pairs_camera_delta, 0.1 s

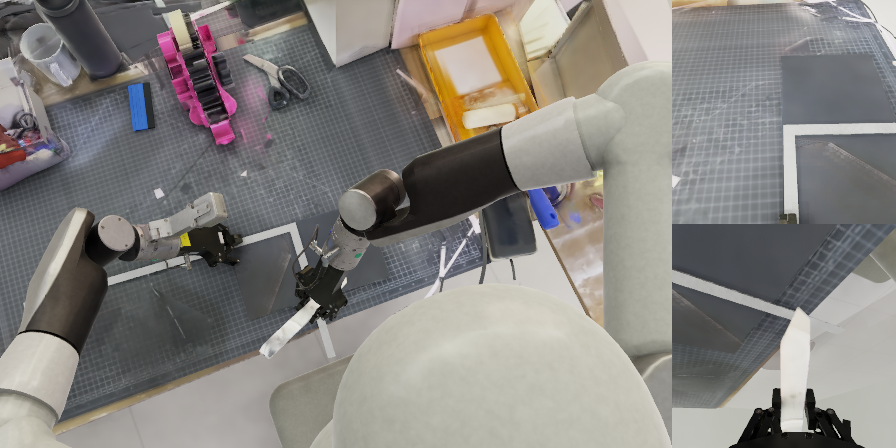R -42 137 973, -35 67 65, 74 62 -25, 22. L -182 29 1090, 65 0 76, 30 92 -25, 0. Camera 1071, 0 -27 -96

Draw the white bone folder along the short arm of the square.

R: position x=+8 y=-44 z=-18 rotation rx=+4.3 ry=+5.9 rz=+5.9 grip=-22 | L: position x=-1 y=+3 z=+3 rotation rx=-0.5 ry=-0.4 rz=+0.0
